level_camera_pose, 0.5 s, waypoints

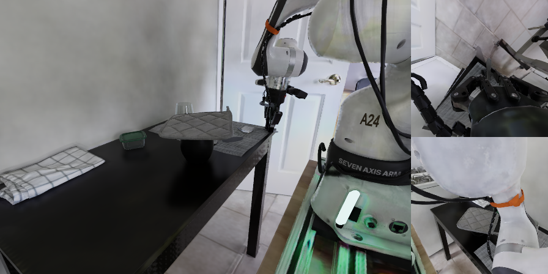R 270 317 888, -8 100 -1, 8 0 -100, 29. Camera 334, 0 37 93, 100 0 0
R568579472492600499508500400029

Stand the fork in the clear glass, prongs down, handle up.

R568579472492600499508500400000
